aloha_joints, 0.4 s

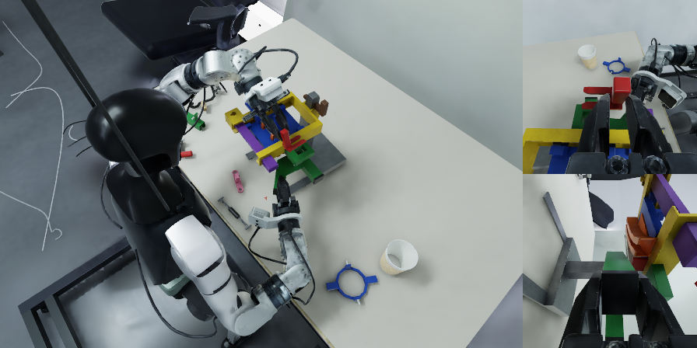R joints -8 -34 -12 -8 -39 -60 17, 261 -89 138, 54 84 0, 0 0 100, 22. L joints -98 43 -39 9 -52 51 -61, 280 -58 284, -5 -88 -47, -99 11 -10, 13. Camera -35 -357 824, 34 40 -85, 76 -65 0
[-1.709, 0.751, -0.680, 0.155, -0.908, 0.882, -1.058, 0.16, -0.138, -0.597, -0.210, -0.135, -0.673, -1.041, 0.290, 0.27]

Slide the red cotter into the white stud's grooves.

[-1.847, 0.736, -0.824, 0.087, -0.915, 1.110, -1.109, 0.00, -0.131, -0.595, -0.217, -0.143, -0.672, -1.035, 0.293, 0.00]
